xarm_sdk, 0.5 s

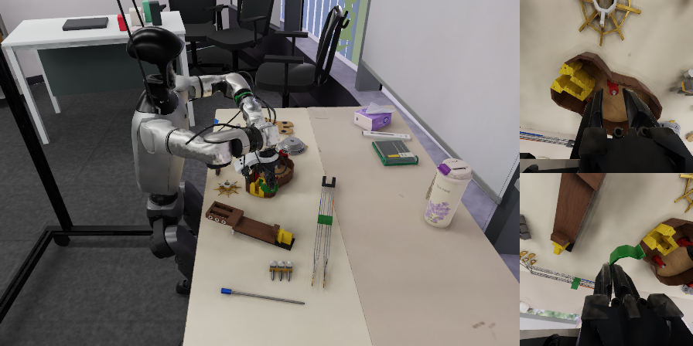R 301 -125 109, 12 -6 -99, -19 98 -8, 4. L 260 41 52, -1 -1 -100, -28 96 -1, 28. Camera 257 -963 768, 1 81 -59, 100 -2 0
right.set_servo_cartesian([301.3, -125.0, 109.3, -175.4, 6.2, -168.3])
right.set_gripper_position(42)
left.set_servo_cartesian([260.4, 40.9, 52.3, -179.5, -0.6, -164.0])
left.set_gripper_position(290)

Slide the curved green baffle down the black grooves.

right.set_servo_cartesian([301.2, -125.3, 109.4, -175.4, 6.3, -168.3])
right.set_gripper_position(0)
left.set_servo_cartesian([262.4, 42.5, 38.3, -179.7, -0.3, -163.6])
left.set_gripper_position(299)
